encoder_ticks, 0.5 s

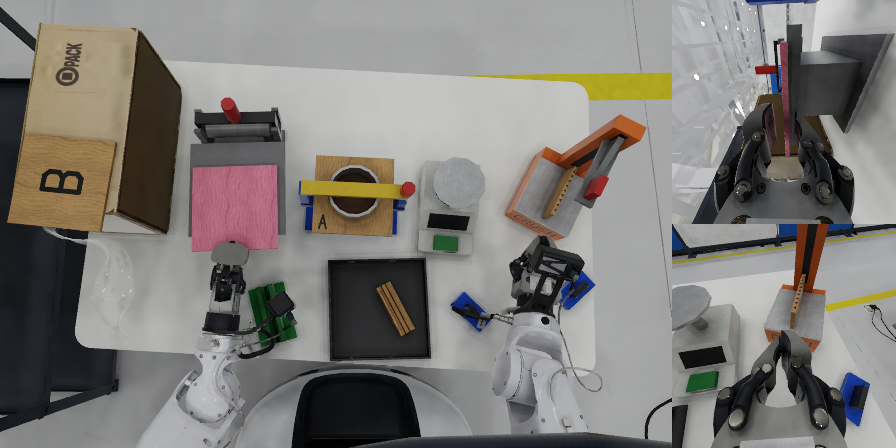R joints -88 -83 85 -94 -75 19 -4, 407 -318 108, 92 -25 -30, -27 -96 -3, 0. L joints 77 -62 -55 -80 165 34 -26, 409 215 117, 99 -13 -3, -3 0 -100, 23. Camera 300 40 983, 17 0 -99, -3 -100 0
1042,1105,3018,983,1190,2263,1999,0,2927,1342,1425,1143,3922,2436,1752,23

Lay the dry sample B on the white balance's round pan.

1000,1182,3023,1015,1212,2130,1890,0,2914,1358,1451,1143,3914,2440,1736,24
